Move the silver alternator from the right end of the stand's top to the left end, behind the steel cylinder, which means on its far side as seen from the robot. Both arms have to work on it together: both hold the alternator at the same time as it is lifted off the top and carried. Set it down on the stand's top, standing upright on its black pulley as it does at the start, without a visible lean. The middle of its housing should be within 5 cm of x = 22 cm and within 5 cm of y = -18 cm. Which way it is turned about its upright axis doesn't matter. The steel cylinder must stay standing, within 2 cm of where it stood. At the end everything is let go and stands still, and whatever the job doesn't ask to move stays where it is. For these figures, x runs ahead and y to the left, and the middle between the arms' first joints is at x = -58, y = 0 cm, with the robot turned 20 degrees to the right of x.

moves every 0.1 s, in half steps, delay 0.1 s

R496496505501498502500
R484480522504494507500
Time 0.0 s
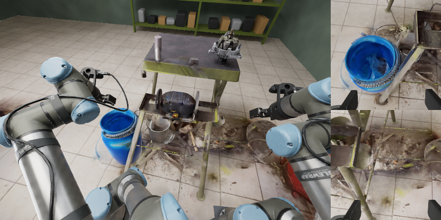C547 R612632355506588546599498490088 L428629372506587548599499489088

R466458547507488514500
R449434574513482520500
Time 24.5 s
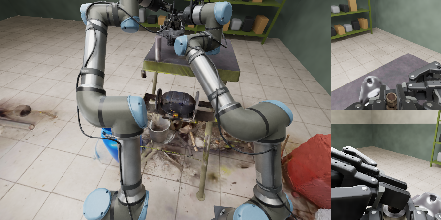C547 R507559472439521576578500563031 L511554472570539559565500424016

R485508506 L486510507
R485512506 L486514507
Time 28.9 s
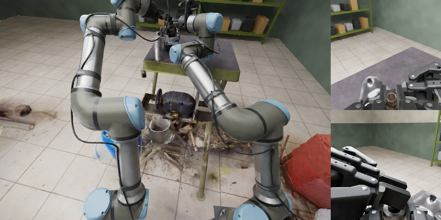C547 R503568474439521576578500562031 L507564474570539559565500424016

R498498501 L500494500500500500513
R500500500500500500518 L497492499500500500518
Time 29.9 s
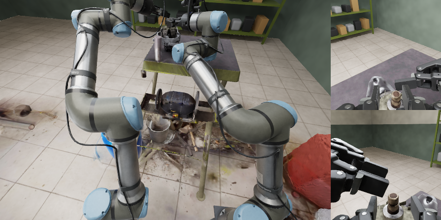C547 R506565471439520577578500562049 L502558470570539560565500424034

R516500478497500499514 L482496482497500499530
R515500481 L483498484499500498517
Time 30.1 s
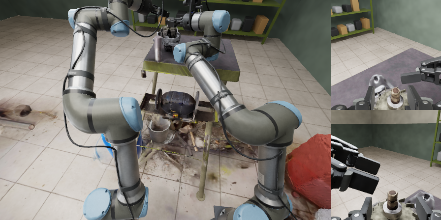C547 R507564468439521577578500562063 L500557468570539560565501424054

R514502484 L484498486
R513502486 L486498487
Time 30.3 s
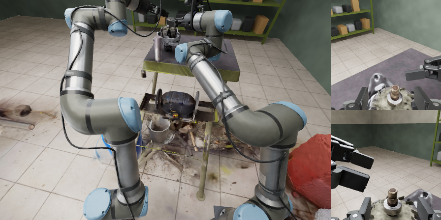C547 R508564467439521577578500562064 L498556467570539560565500424064

R510502488 L489498488
R510502488 L490502489
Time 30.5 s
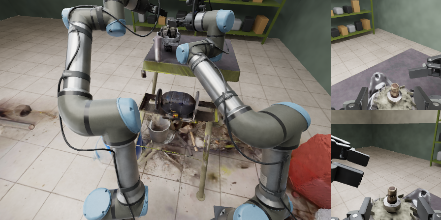C547 R510563465439521577578500562064 L496555466570539561565501424064

R508502489 L491502491
R509504491 L492502493
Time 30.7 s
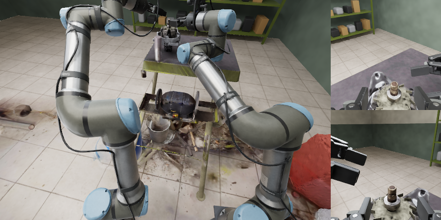C547 R511563464439521577578500562064 L495555465570539561565501424064

R507504492 L494502492
R506506495 L494504492
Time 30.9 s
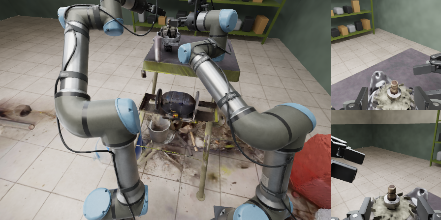C547 R512562463439521577578500562064 L494554464570539561565501424064

R504504495 L495504494
R506496495500500500524 L495494494497502499524
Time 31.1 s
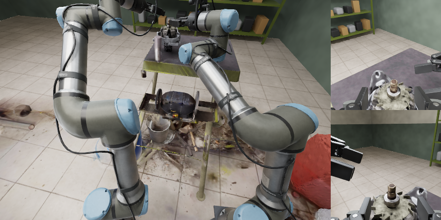C547 R512562462439521577578500562064 L494554463570539561565501424064

R507486492500500500524 L492484493497502499524
R507484492499500498522 L493480495497502499523
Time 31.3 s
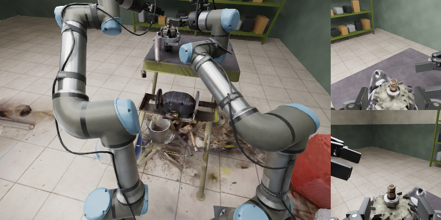C547 R513562462439520577578500562065 L493553463570539561565501424065

R503494496497500499510 L496496500497500499510
L501504502
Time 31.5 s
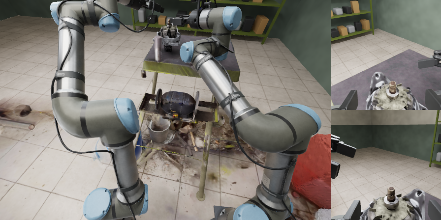C547 R514559461439520577578500562088 L492550461570539560565501424088

R501506502 L502510504
R501506502 L501508502
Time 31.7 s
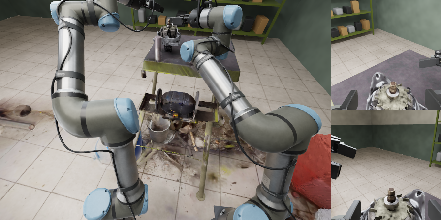C547 R514559460439520577578500562088 L492550462570539560565501424088

R499508503 L501508502
R498506501 L501508502
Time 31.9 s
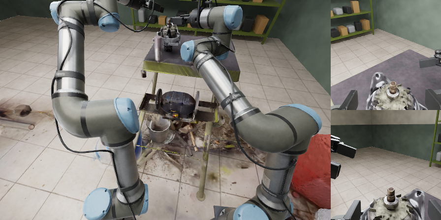C547 R514559460439521577578500562088 L492550462570539560565500424088

R498506501 L503502501
R498504501
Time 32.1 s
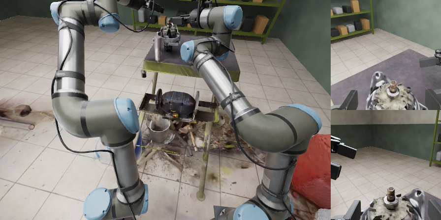C547 R514559461439521577578500562088 L492551462570539560565500424088

hold
hold
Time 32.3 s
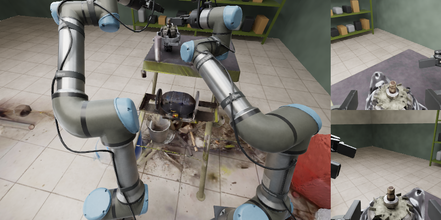C547 R514559461439521577578500562088 L492551462570539560565500424088

hold
hold
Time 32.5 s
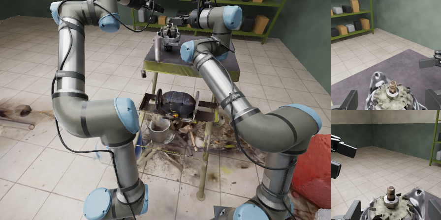C547 R514559461439521576578500562088 L492551462570539560565500424088

hold
hold
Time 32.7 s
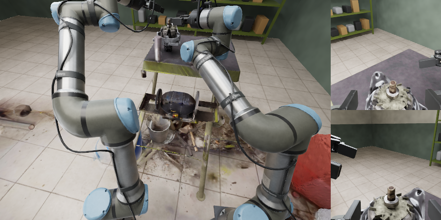C547 R514559461439521576578500562088 L492551462570539560565500424088

hold
hold
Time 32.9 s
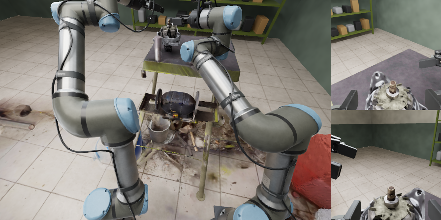C547 R514559461439521576578500562088 L492551462570539560565500424088

hold
hold
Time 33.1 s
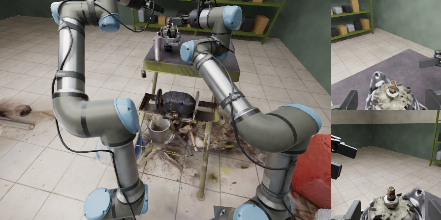C547 R514559461439521576578500562088 L492551462570539560565500424088

hold
hold
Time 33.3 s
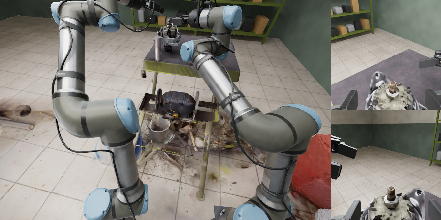C547 R514559461439521576578500562088 L492551462570539560565500424088

done
